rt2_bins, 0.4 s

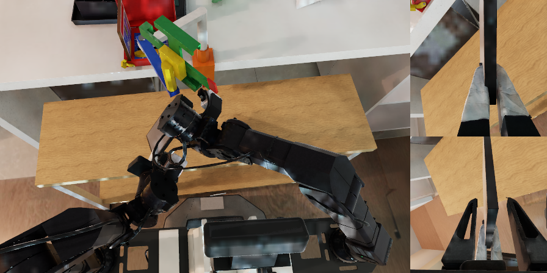R 296 104 59, 51 41 -76, -32 -72 -61, 32. L 255 158 16, 92 -9 -37, -32 -73 -60, 9. Camera 6 55 705, 38 -3 -93, -6 -100 0

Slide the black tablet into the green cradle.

0 133 132 119 128 128 128 171 128 128 128 128 128 128 255
